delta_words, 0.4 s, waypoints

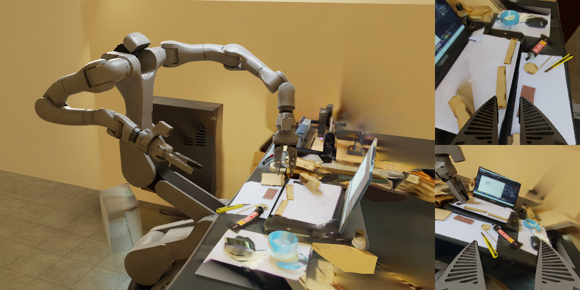R -83 651 1529, 86 40 -32, -21 -30 -93, 119. L 269 722 1667, -6 83 -55, -99 2 13, 44. Camera 818, 0 34 94, 100 0 0

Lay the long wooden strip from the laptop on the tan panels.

L right 14 down 28 near 53 tipnear 11 ccw 1 tipleft 2 close 1
